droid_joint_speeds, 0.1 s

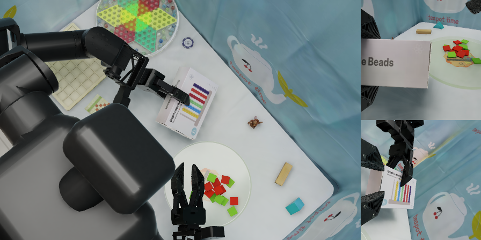R joints 38 -33 30 -94 -43 -28 32, 181 -64 189, 63 77 -14, 57 -57 -59, 37. L joints 8 44 -27 -96 -75 -36 -6, 301 94 116, 32 -73 -61, -26 55 -79, 58. Camera 124 -100 1465, 10 12 -99, 77 -64 0

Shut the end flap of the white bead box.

[0.02, -0.02, -0.01, -0.04, 0.00, 0.00, -0.01, 0.41, -0.17, -0.01, -0.09, 0.17, -0.07, -0.05, 0.04, 0.82]
